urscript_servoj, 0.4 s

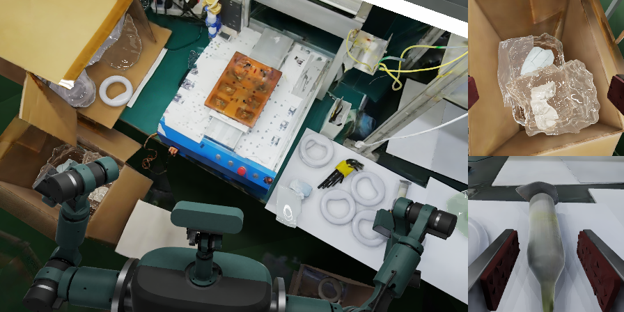R joints 38 59 57 105 -18 -99 31, 379 -666 38, 87 -32 -36, -35 -94 0, 37. L joints -99 109 148 -146 57 30 93, 314 584 106, 34 55 -76, 85 -53 1, 86. Camera 132 -67 1275, 28 4 -96, 13 -99 0
servoj([0.6632, 1.0215, 0.9897, 1.8239, -0.3098, -1.7254, 0.5416]) # right
rq_move(144) # right
servoj([-1.7296, 1.9110, 2.5828, -2.5541, 0.9874, 0.5291, 1.6216]) # left
rq_move(0) # left

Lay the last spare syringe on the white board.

servoj([0.8957, 1.1247, 0.9159, 2.1295, -0.3463, -1.7841, 0.4631]) # right
rq_move(149) # right
rq_move(2) # left
